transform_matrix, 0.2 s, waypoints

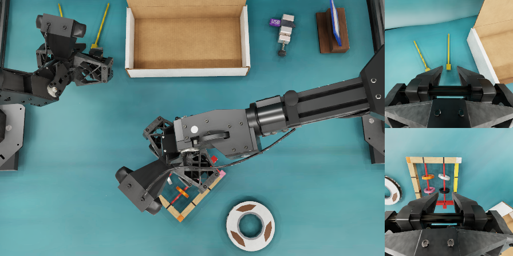R -86 31 69, -7 10 -99, 71 70 2, 34. L 177 228 32, 72 -18 -66, -24 -97 0, 36. Camera -166 4 766, 21 0 -98, -2 -100 0
right matrix: -0.697 0.713 -0.073 -0.086 0.707 0.701 0.099 0.031 0.121 0.018 -0.992 0.069; gripper: 0.034
left matrix: 0.645 -0.242 0.725 0.177 -0.158 -0.970 -0.183 0.228 0.748 0.004 -0.664 0.032; gripper: 0.036

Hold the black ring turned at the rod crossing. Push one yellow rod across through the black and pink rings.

right matrix: -0.697 0.713 -0.072 -0.085 0.710 0.701 0.068 0.027 0.099 -0.003 -0.995 0.047
left matrix: 0.648 -0.230 0.726 0.181 -0.152 -0.973 -0.173 0.229 0.746 0.002 -0.666 0.026
